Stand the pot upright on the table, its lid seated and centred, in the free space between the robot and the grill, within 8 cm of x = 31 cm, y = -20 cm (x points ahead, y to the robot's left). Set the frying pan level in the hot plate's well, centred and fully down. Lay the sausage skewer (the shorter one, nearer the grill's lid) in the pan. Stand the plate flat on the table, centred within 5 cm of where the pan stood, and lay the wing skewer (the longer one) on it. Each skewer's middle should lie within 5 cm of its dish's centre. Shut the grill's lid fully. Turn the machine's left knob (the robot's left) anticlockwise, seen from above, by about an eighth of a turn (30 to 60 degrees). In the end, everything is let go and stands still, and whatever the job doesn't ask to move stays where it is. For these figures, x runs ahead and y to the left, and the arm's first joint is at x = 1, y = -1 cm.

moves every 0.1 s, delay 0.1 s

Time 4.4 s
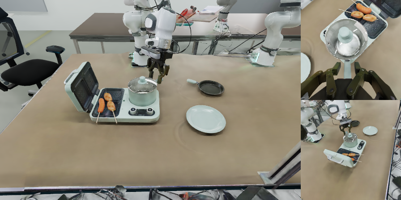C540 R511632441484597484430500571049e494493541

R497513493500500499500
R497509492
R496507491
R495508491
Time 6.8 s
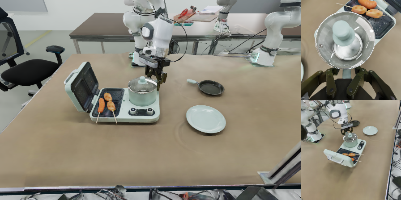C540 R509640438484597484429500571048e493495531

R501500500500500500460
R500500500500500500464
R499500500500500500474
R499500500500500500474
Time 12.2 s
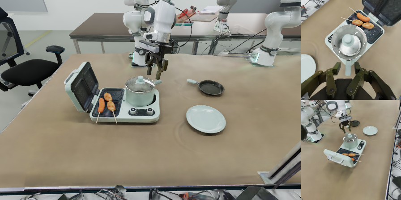C540 R509622438483597481429501570048e493492547

R500504498
R500504498
R501512501501503502500
R503520504502505505500
R501529502502505505500
R498535497501504505500
R494536491500503503500
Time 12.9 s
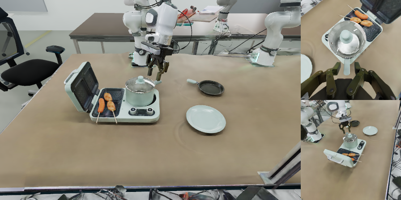C540 R510626441479596484431497572048e494492545

R492533486
R493528483
R495519483
R496516484
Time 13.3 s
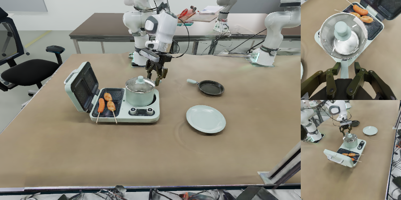C540 R508634441477596486432494573048e494494538

R496514485
R496514485497501500500
R496514485497501500500
R496515485
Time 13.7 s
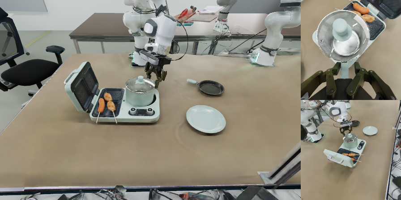C540 R507637440477596486432494573048e493494535

R496515485
R497514486
R498511487
R499508487
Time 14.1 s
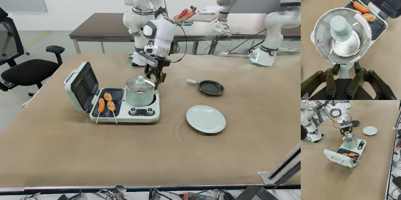C540 R506640439477596486432494573048e493495532

R499506488
R499505488
R499506488
R499506488
R499506488
R499506489
R499506489
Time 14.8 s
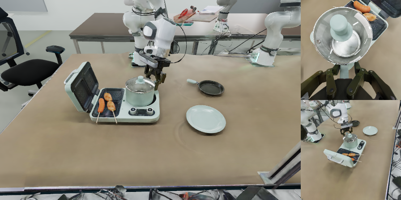C540 R506640439477596486432494573048e493495531

R499506491
R499505492
R499504492
R499503494
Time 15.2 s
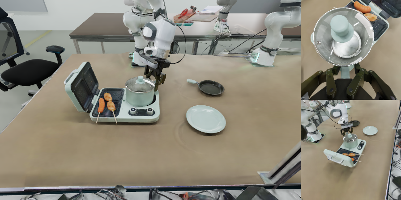C540 R506641438477596485432495573048e493496530

R500502496
R500501497
R500501498
hold
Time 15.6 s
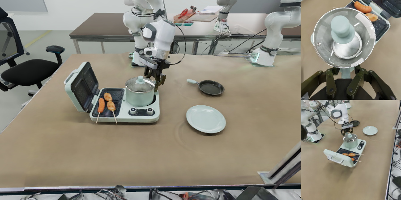C540 R506641437477596484432496573048e493496529

hold
hold
R500500499500500500487
R499500498500500500487
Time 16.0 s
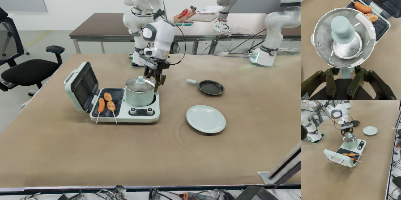C540 R506642436477596484432496573048e493496529

R499500498500500500488
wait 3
R499497498
R499494496499500499500
R499494497
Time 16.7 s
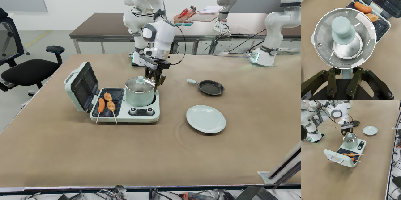C540 R506642436477596484432496573035e493496529

R499495498
R499496499
R499496500
R499496500
R499496500
R499496500
R499496500
R499496500
R499496500
R499496500
R499496500
R499496500
R499496501
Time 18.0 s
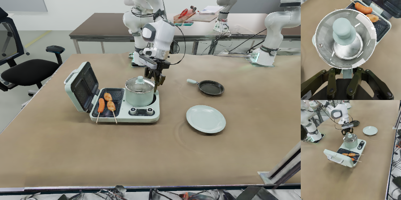C540 R506641435477596483433497574035e493496529

R500496501
R500497502
R501499502
R501500503
